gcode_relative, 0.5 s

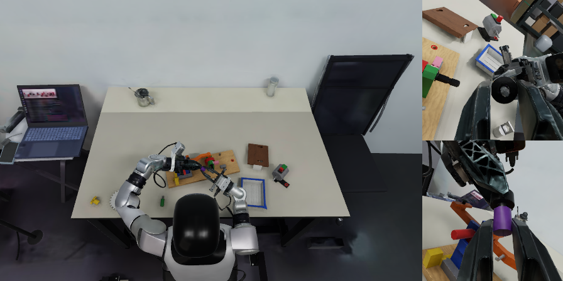R 304 -12 163, 50 83 25, 72 -56 41, 14. L 311 13 185, 8 -96 -27, -83 -22 51, 21. Camera -180 -18 1068, 57 -2 -82, 0 -100 2

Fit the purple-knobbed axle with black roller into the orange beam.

T1 G91 G1 X0.0 Y0.0 Z0.0 A0.0 B0.0 C0.0 S0.0
T2 G91 G1 X-0.1 Y-0.7 Z-0.8 A0.3 B0.1 C0.2 S0.0
